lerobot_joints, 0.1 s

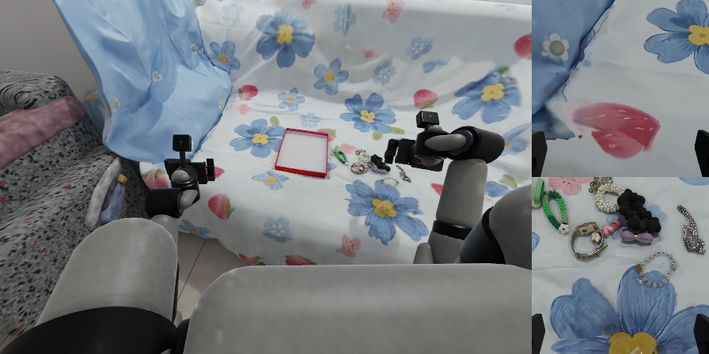R joints 3 14 29 -135 39 89 19, 516 -357 220, 67 -18 -72, -26 -96 0, 89. L joints 23 19 14 -141 17 46 -2, 540 272 181, 93 1 -37, 1 -100 0, 89. Torso joints 302. Base. Camera 60 62 617, 69 -1 -72, -1 -100 1
{"right_j1.pos": 2.6, "right_j2.pos": 13.7, "right_j3.pos": 28.6, "right_j4.pos": -135.1, "right_j5.pos": 38.7, "right_j6.pos": 89.4, "right_j7.pos": 19.4, "right_grip.pos": 99, "left_j1.pos": 23.0, "left_j2.pos": 18.7, "left_j3.pos": 13.9, "left_j4.pos": -140.6, "left_j5.pos": 17.0, "left_j6.pos": 46.5, "left_j7.pos": -2.3, "left_grip.pos": 99, "t1.pos": 302.1, "forward.pos": 0.0, "left.pos": 0.0, "turn_left.pos": 0.0}

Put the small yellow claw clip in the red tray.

{"right_j1.pos": 2.6, "right_j2.pos": 13.7, "right_j3.pos": 28.6, "right_j4.pos": -135.1, "right_j5.pos": 38.7, "right_j6.pos": 89.4, "right_j7.pos": 19.4, "right_grip.pos": 99, "left_j1.pos": 23.0, "left_j2.pos": 18.7, "left_j3.pos": 13.9, "left_j4.pos": -140.6, "left_j5.pos": 17.0, "left_j6.pos": 46.5, "left_j7.pos": -2.3, "left_grip.pos": 99, "t1.pos": 302.1, "forward.pos": 10.0, "left.pos": 2.8, "turn_left.pos": 0.3}
